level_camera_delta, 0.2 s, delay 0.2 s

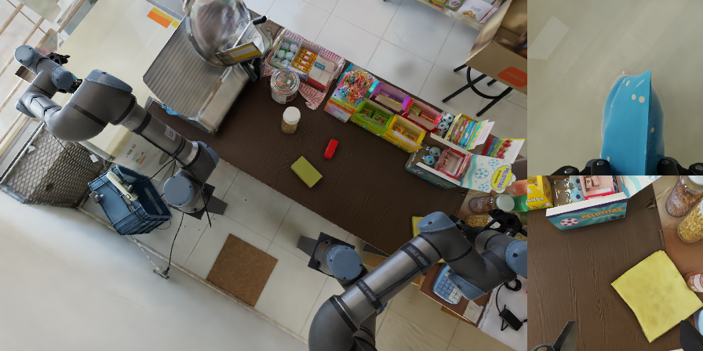R 654 998 -17, 17 96 20, 77 0 -64, 87. L -864 1298 608, 1 100 0, 98 -1 17, 28. Camera 1330, 0 99 16, 100 0 0

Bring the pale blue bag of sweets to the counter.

R500500500500500500501 L560366447500510501473
